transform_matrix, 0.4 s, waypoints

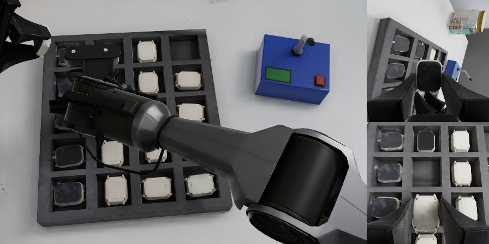R 321 96 79, 48 6 -88, 8 -100 -2, 37. L 388 207 158, 41 -66 -63, 28 -56 78, 37. Camera -10 0 724, 41 -5 -91, -1 -100 5
right matrix: 0.875 0.081 0.477 0.321 0.061 -0.997 0.056 0.096 0.480 -0.020 -0.877 0.079; gripper: 0.037
left matrix: 0.867 0.285 0.409 0.388 0.497 -0.558 -0.665 0.207 0.039 0.780 -0.625 0.158; gripper: 0.037

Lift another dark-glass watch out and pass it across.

right matrix: 0.866 0.081 0.493 0.319 0.065 -0.997 0.048 0.096 0.496 -0.009 -0.868 0.060; gripper: 0.026
left matrix: 0.868 0.284 0.408 0.387 0.496 -0.557 -0.666 0.207 0.038 0.780 -0.624 0.158; gripper: 0.026
